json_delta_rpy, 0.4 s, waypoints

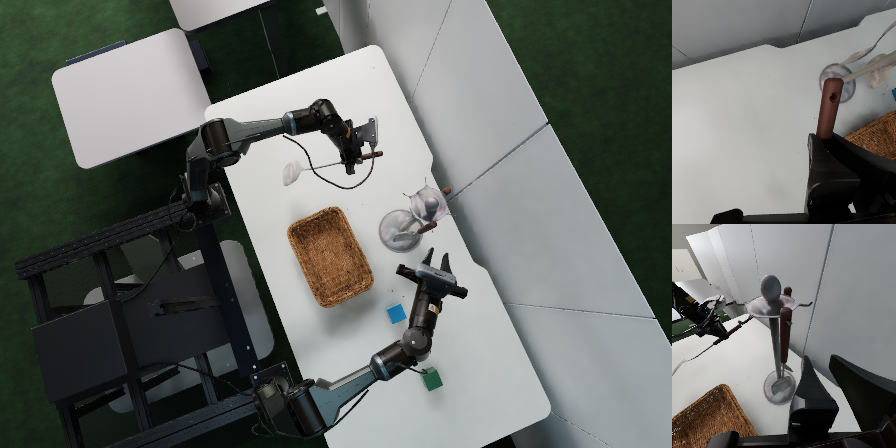R 526 -123 362, 63 67 -39, 73 -69 -1, 29. L 475 223 211, 31 -29 -91, -37 -91 16, 16. Camera 274 -96 1248, 6 15 -99, 93 -38 0

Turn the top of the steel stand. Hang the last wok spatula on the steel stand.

{"right": {"position": {"x": -0.3, "y": 0.9, "z": -0.6}, "rotation": {"roll": -0.1, "pitch": 0.0, "yaw": 0.1}}, "left": {"position": {"x": -4.7, "y": -85.4, "z": 110.6}, "rotation": {"roll": -6.9, "pitch": -21.8, "yaw": -15.6}, "grip": 0.00}}
